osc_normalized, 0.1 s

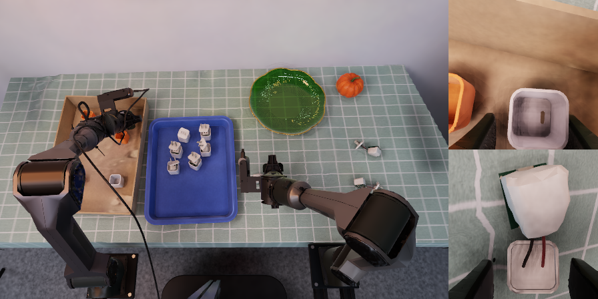R 236 -156 28, 35 -19 -92, 93 2 36, 43. L 447 300 25, 51 1 -86, 13 -99 7, 40. Camera -3 -2 900, 36 -1 -93, -4 -100 0

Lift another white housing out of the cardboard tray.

[0.000, 0.000, 0.000, 0.000, 0.000, 0.006, 0.10, 0.000, 0.000, 0.000, 0.000, 0.000, 0.000, 1.00]
